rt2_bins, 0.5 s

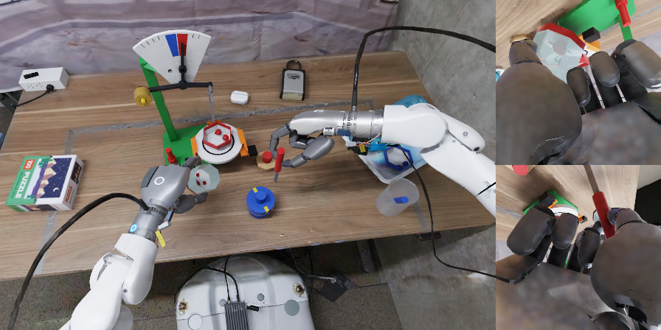R 429 -121 221, -30 55 -78, -88 -48 0, 12, tips -40 -154 232, -40 -175 234, -14 -136 142, 7 -136 145, 23 -141 130. L 437 72 149, 40 -35 -85, 91 11 39, 59, tips -43 130 233, -43 205 234, -12 139 144, 10 141 147, 28 145 133. Camera 98 -4 788, 50 -7 -86, -13 -99 0

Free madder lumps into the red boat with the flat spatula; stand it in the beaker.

0 128 128 128 128 128 128 255 128 128 128 128 128 128 128 128 128 128 128 128 128 128 128 106 128 87 69 165 122 212 128 128 128 128 128 128 128 128 128 128 128 128 128 128 128
